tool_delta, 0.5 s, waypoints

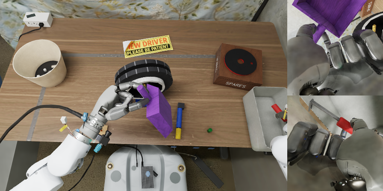R 544 701 230, 0 100 0, -93 0 -38, 16, tips -32 -160 231, -32 -186 232, -9 -152 134, 12 -153 130, 32 -156 123. L 7 479 213, 100 -6 0, 2 26 96, 15, tips -50 156 225, -51 182 227, -23 155 128, -2 156 126, 18 165 120. Camera 823, 0 91 41, 100 0 0

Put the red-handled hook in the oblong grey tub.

R500497557500500501484i500500500 L493521583502500496485i500500500
